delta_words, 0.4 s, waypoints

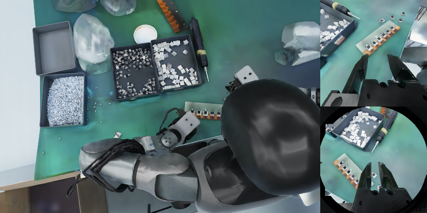R 241 658 255, -43 71 56, 78 -1 62, 15. L 106 704 134, 58 65 50, 65 0 -76, 44. Camera 756, 0 96 27, 100 0 0

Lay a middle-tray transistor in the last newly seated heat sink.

R right 0 tipaway 0 close 1 L left 1 down 2 near 2 tipaway 0 open 1
